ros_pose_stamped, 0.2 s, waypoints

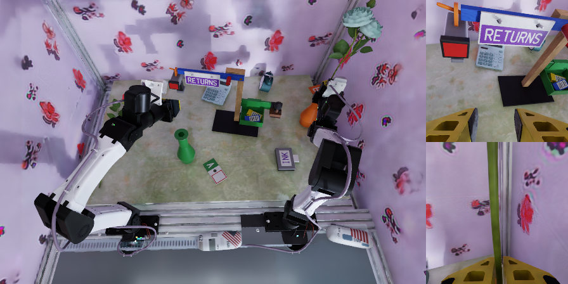R 459 -473 270, 95 -32 5, -32 -95 2, 4. L 345 124 319, 78 -42 -46, -36 -91 22, 30. Camera -188 -22 942, 51 1 -86, -2 -100 -2
right_pose: {position: {x: 0.4588, y: -0.4729, z: 0.2701}, orientation: {x: 0.680, y: -0.105, z: 0.716, w: 0.123}}
right_gripper: {position: 0.0041}
left_pose: {position: {x: 0.3447, y: 0.1239, z: 0.3194}, orientation: {x: 0.848, y: -0.103, z: 0.485, w: 0.188}}
left_gripper: {position: 0.0303}

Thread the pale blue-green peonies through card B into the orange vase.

right_pose: {position: {x: 0.4658, y: -0.4740, z: 0.2495}, orientation: {x: 0.696, y: -0.106, z: 0.701, w: 0.115}}
right_gripper: {position: 0.0000}
left_pose: {position: {x: 0.3511, y: 0.1650, z: 0.2940}, orientation: {x: 0.875, y: -0.096, z: 0.459, w: 0.119}}
left_gripper: {position: 0.0300}
